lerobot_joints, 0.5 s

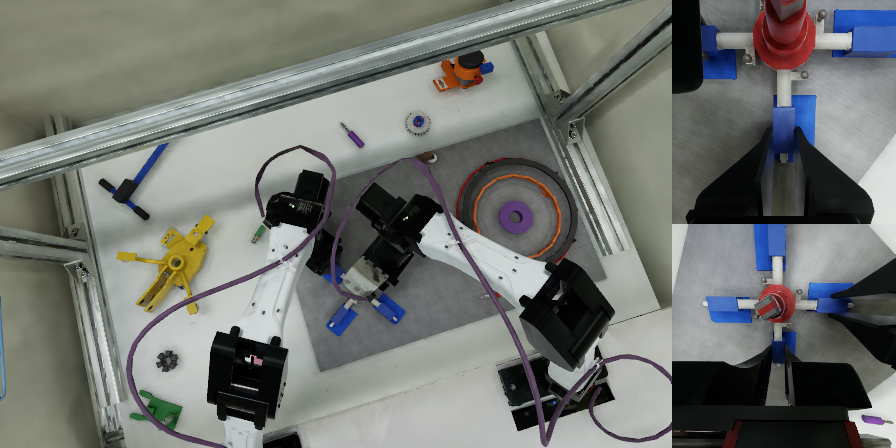R joints 33 122 88 -57 -31 -91, 296 -42 28, -29 41 -86, 83 56 -1, 17. L joints -30 134 107 -69 8 -63, 328 55 30, -14 -8 -99, -56 83 1, 17. Camera 233 70 956, 18 -5 -98, -28 -96 0
{"right_j1.pos": 33.3, "right_j2.pos": 121.8, "right_j3.pos": 88.1, "right_j4.pos": -57.4, "right_j5.pos": -31.4, "right_j6.pos": -91.1, "right_grip.pos": 19, "left_j1.pos": -30.2, "left_j2.pos": 133.7, "left_j3.pos": 107.1, "left_j4.pos": -69.3, "left_j5.pos": 8.2, "left_j6.pos": -63.4, "left_grip.pos": 19}

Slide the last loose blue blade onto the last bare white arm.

{"right_j1.pos": 31.9, "right_j2.pos": 121.9, "right_j3.pos": 88.6, "right_j4.pos": -58.6, "right_j5.pos": -31.6, "right_j6.pos": -91.8, "right_grip.pos": 0, "left_j1.pos": -30.2, "left_j2.pos": 133.1, "left_j3.pos": 106.3, "left_j4.pos": -68.1, "left_j5.pos": 9.1, "left_j6.pos": -63.2, "left_grip.pos": 0}
